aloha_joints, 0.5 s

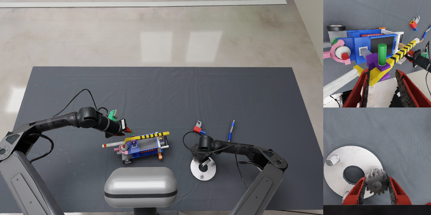R joints 18 130 -53 -23 -86 137, 335 -242 53, -1 0 -100, 84 54 -1, 40. L joints -46 140 -62 -8 59 -86, 408 104 260, 4 -51 -86, 18 -84 51, 35. Camera 65 -30 1208, 45 -3 -89, -3 -100 2
[-0.798, 2.446, -1.084, -0.147, 1.034, -1.510, 0.36, 0.317, 2.272, -0.928, -0.398, -1.498, 2.388, 0.41]

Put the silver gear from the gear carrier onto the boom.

[-0.798, 2.446, -1.084, -0.147, 1.034, -1.510, 0.38, 0.328, 2.269, -0.918, -0.394, -1.506, 2.399, 0.00]
